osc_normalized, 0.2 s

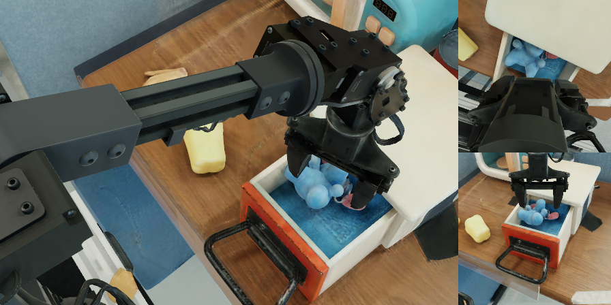R 264 1 117, -9 2 -100, 44 -90 -6, 49. Camera 49 -159 593, 28 42 -86, 83 -55 0

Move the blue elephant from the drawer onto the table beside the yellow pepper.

[0.000, 0.000, 0.000, 0.000, 0.000, 0.000, -1.00]
